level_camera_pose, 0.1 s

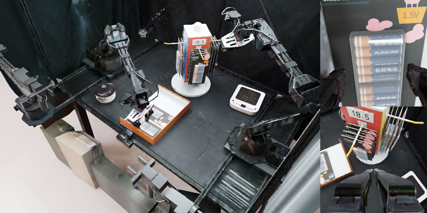R 286 608 918, -27 80 53, 89 0 45, 0. L -85 932 764, 0 100 1, 62 -1 79, 55. Camera 963, 0 73 69, 100 0 0
R572652480473580553589500545000 L479733441500600501562499579055

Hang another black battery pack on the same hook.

R572652480473581553589500545000 L479736441500600502562499579055
